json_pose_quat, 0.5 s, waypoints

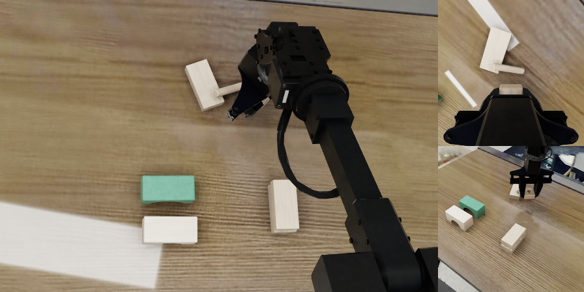R 369 14 49, 1 0 -100, 65 -76 0, 27. Camera 150 199 725, 23 -20 -95, -4 -98 19
{"arm": {"position": [0.369, 0.014, 0.049], "rotation": [0.000, -0.939, -0.345, -0.005], "gripper": 0.027}}

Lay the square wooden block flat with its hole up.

{"arm": {"position": [0.254, -0.107, 0.046], "rotation": [0.002, -0.982, -0.191, -0.004], "gripper": 0.015}}
